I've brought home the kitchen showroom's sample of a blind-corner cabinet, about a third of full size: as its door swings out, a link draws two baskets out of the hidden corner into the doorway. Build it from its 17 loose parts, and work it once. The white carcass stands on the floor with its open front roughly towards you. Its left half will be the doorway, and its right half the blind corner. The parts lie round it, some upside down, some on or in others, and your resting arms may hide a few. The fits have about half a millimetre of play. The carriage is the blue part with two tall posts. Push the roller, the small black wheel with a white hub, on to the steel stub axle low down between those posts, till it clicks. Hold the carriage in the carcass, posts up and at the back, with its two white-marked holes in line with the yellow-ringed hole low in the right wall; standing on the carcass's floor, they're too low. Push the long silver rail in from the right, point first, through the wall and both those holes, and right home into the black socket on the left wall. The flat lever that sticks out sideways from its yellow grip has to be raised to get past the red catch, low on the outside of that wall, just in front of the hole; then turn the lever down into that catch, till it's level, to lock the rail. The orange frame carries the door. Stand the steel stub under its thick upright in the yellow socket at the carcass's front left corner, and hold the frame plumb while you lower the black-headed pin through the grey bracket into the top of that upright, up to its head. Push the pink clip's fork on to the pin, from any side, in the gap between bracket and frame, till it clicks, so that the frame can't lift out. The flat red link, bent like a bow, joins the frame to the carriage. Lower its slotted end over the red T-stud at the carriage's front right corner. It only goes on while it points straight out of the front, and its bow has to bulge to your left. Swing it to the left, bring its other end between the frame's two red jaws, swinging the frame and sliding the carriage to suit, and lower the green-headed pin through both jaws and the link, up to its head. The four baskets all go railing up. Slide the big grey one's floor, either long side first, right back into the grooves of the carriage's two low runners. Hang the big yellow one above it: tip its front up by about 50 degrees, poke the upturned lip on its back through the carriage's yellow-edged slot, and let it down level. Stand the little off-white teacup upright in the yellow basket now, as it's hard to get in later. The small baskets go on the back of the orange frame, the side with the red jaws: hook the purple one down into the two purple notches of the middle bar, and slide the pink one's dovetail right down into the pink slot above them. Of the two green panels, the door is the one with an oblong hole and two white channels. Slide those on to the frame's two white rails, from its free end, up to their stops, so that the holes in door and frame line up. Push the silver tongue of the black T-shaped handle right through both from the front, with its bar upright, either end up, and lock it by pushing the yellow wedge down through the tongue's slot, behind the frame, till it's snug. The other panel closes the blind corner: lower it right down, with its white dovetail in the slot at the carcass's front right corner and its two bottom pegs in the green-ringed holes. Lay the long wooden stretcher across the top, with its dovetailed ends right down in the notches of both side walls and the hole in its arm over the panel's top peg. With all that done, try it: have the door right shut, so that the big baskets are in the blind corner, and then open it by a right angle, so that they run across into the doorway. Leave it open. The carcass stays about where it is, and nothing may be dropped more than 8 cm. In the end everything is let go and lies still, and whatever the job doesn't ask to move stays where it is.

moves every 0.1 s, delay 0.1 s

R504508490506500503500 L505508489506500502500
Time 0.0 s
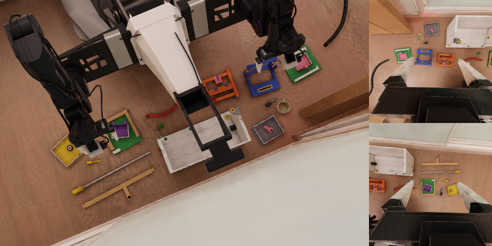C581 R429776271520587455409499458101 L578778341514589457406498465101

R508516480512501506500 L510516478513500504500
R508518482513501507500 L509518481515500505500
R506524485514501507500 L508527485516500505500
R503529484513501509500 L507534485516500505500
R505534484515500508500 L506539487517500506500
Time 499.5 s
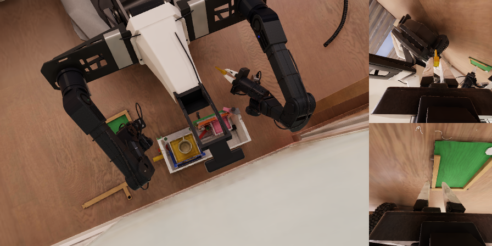C581 R442860299488597522412500452026 L540821349433543560470558424011

L496478479481511497490
L493485473482512498490
L493489468482512498490
L492494463483512499490
L491496462483512499490
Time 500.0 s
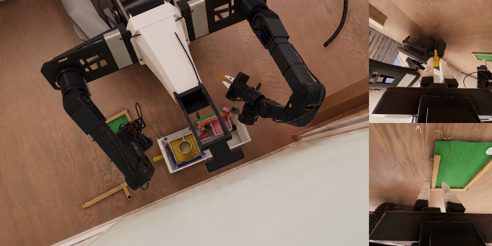C581 R442860299488597522412500452026 L538814339449563558455537419011

L491499462483513498490
L490499463484513498490
L490499462485513499490
L490499462485513499490
L490499463485513498490
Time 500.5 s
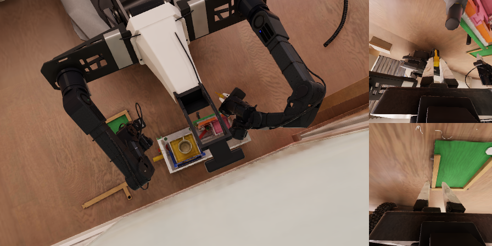C581 R442860299488597522412500452026 L536814321465580548439519423011

L489499464485513497490
L488500464485513497490
L488501464485513498490
L487505465486513497490
L486509466486513496490
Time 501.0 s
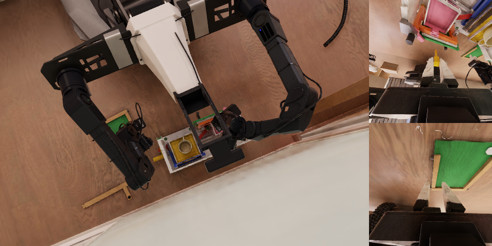C581 R442860299488597522412500452026 L532814303479593531423504436011

L481518472488514496490
L480523479490513496490
L483520488493509497490
L483517500496507498490
L485514505498506498490
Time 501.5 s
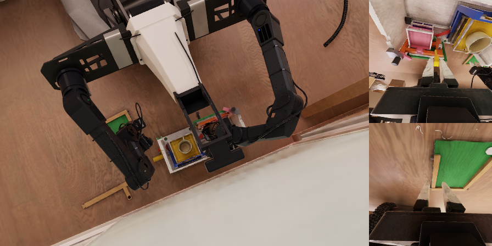C581 R442860299488597522412500452026 L527821291491598517413500452011

L486513507498506498490
L487512507499506499490
L489510507499505499490
L491508505499503499490
L492506505500503500490
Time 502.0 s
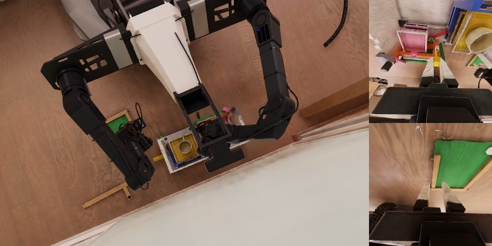C581 R442860299488597522412500452026 L522826293495599514409501458011

L493506505500503500490
L493506504499503499490
L493506504499503499490
L494504504
L496502503
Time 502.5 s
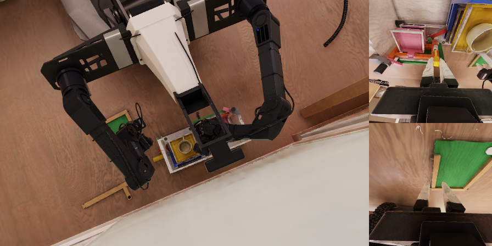C581 R442860299488597522412500452026 L520829294496599513408502461011

L498500502
L498500501
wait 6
L501502501
L503505502
L504507504
L503505503
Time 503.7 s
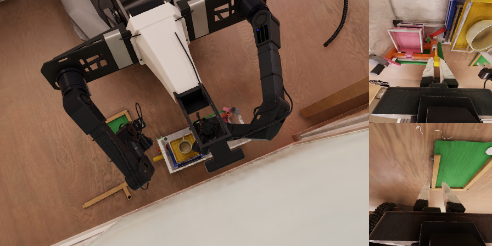C581 R442860299488597522412500452027 L518830294496599512407501462012

L503505504
L503507504
L503506504
L503504503
L502502501
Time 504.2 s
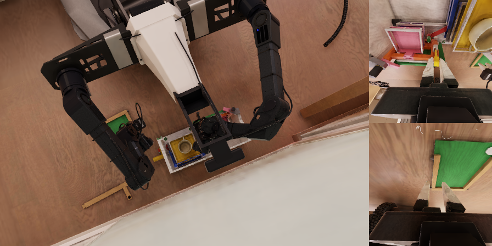C581 R442860299488597522412500452027 L519831295496599512407501463012

L501502501
L502502501
L502501501
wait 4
L501499500500501501490
L500500501
L500502502
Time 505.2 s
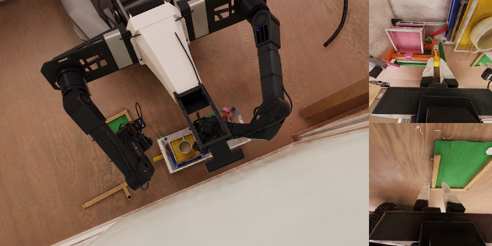C581 R442860299488597522412500452027 L519832296496599513407501463012

L500503500
L500503499
L500505499
L500506499
L500508500
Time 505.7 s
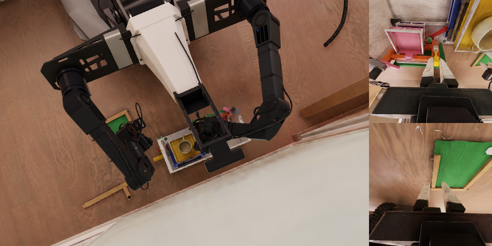C581 R442860299488597522412500452027 L519833296495599513407500463012

L500508500
L500506499
L500503499
hold
hold
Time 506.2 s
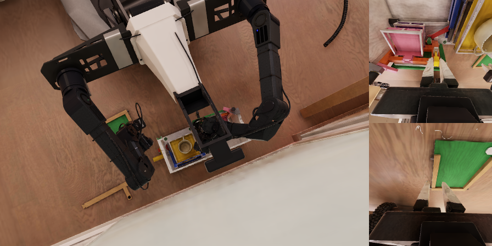C581 R442860299488597522412500452027 L519835296495599513407500463012

hold
L500503499
L500506498
L500506498
L500506499
L500507500
L500506500
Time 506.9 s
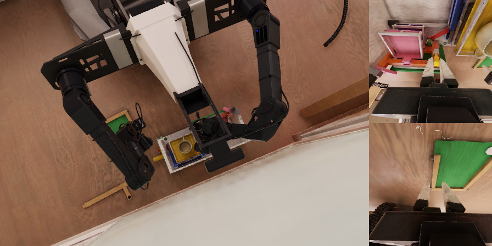C581 R442860299488597522412500452027 L519837296495599513407500464012

L500506500
L500507500
L500506500
L500504500
L500503501
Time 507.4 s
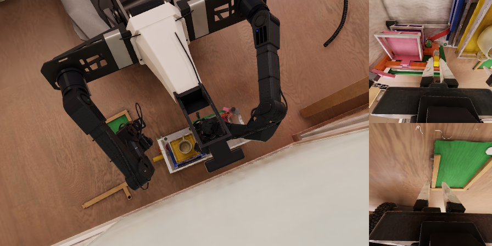C581 R442860299488597522412500452027 L519839295495599513407500464012

L500503501
L500503501
L500503501
L499502501
L500502501
L500502501
L500505501
L500508501
L500509501
L500509501
L500500500
hold
L500499500
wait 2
L500497500
L500496500
L500496500500501500514
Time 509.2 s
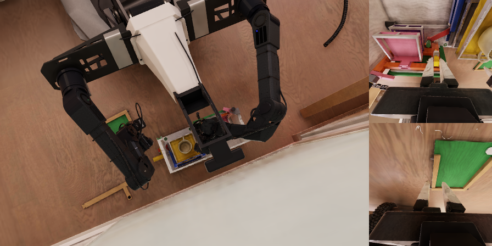C581 R442860299488597522412500452027 L519840295495599513407500464011

L500497500500501500512
L500497500500500500509
L500496500
L500496500
L500497499
hold
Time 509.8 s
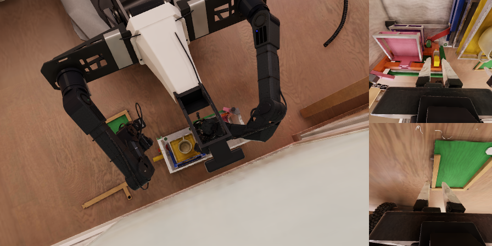C581 R442860299488597522412500452027 L519840296495599513407500464022

hold
L499492498
L498486498499500501500
L498477496
L499470495
L500479496
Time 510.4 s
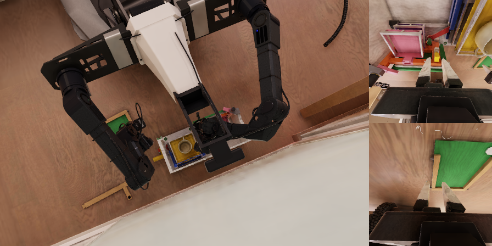C581 R442860299488597522412500452027 L520835295496599513407501464022

L500490496
L501498499
hold
hold
L499500502
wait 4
R499509501
R498516502
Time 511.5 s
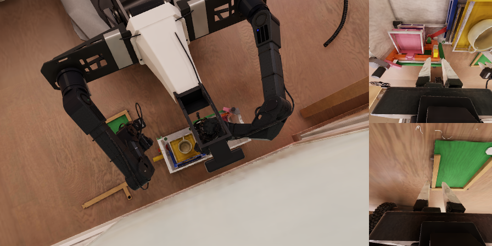C581 R442861299488597522412500452027 L520830294495599512407500464022

R498519503
R498516504
R498513504
R498509502
R498507502
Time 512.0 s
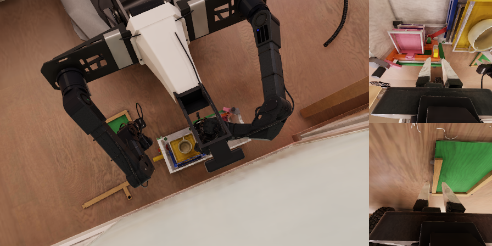C581 R441867300488597522412500452027 L520830294495599512407500464022

R499507502
R499508502
R499509502
R499507502
R499504501
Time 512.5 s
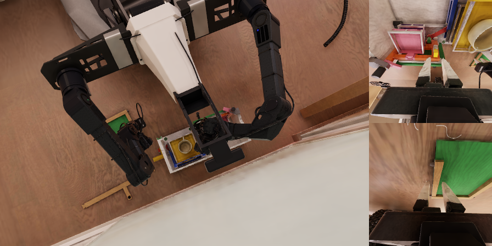C581 R441871301488597522412500453027 L520830294495599512407500464022

R499502500
R500501500500500499473
R500501500500500499473
R500501500500500500485
R500501500500500500486
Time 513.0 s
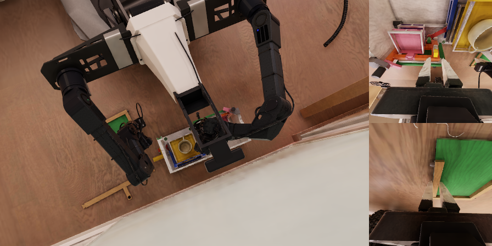C581 R441871301488597522412500453014 L520830294495599512407500464022

R500500500500500500486
R500500500500500500486
R500500500
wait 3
R500487500 L514502496501507501500
R500473501500499499490 L528505492501513503500
R500472501 L530504489501510502500
R504469505502497497490 L526499491500507501500
R506466509503494495490 L516493497500509504500
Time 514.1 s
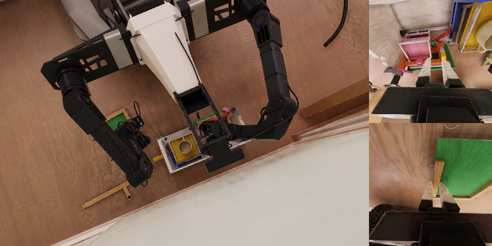C581 R440863302490597523413502451014 L528832293494599515402497480022

R506461513505492493490 L514491499499510505500
R504472509504495495490 L511493499499507503500
R505473510504495494490 L511491500500507503500
R509470514506492492490 L509488502500511505500
R509472515506492493490 L509488502500510505500
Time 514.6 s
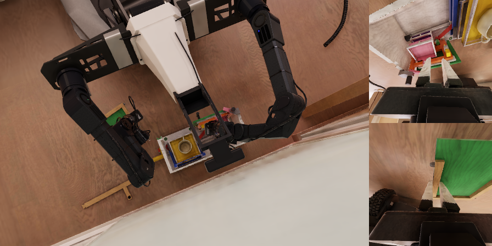C581 R442851307496596528419513443014 L530828293489598516401490495022

R512475516506491491490 L508484503499512506500
R516475518507489488490 L506479506498515508500
R519474520509488486490 L507476508498517509500
R520476519509489486490 L508476507498516508500
R522479516508489486490 L508476507498516509500
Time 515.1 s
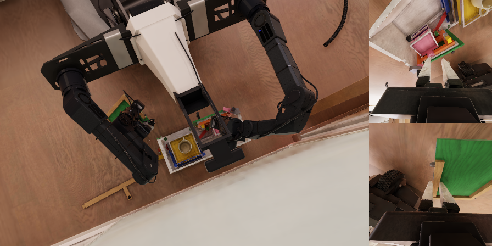C581 R449840316507591540435535433014 L534820297483597519404479521022

R522479516507489486490 L507477508498516509500
R522480513507490485490 L508477509497516509505
R522479512507490484490 L507477509497516509505
R520480510505491484490 L507477510497516509500
R521479510505491483490 L507478509497516510500
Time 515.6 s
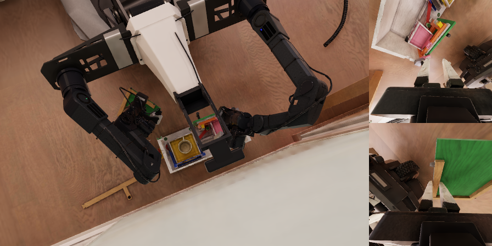C581 R459831324520582554460557428014 L536811302474594522419466548026

R519479508505491483490 L507478510497516510500
R519480505504492482490 L508478510497516509500
R519482502503493482490 L508478511497516509500
R518483503503493482490 L508479511497515510500
R517485502502493482490 L508479511497515510500
